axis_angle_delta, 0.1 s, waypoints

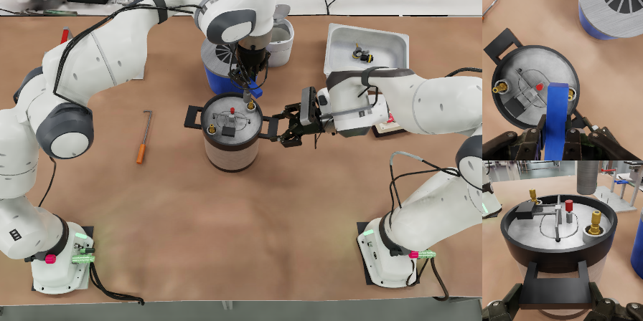R 321 -153 190, 13 84 -53, 99 -16 0, 77. L 375 -71 359, -1 1 -100, 66 -75 -1, 23. Camera -288 -23 1250, 42 -2 -91, -2 -100 2

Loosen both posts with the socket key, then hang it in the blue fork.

right rotation: -0.38 0.49 0.79 0.4; gripper: 3.8
left position: -0.8 1.4 0.1; rotation: -0.02 -0.01 -1.00 8.6; gripper: 0.0
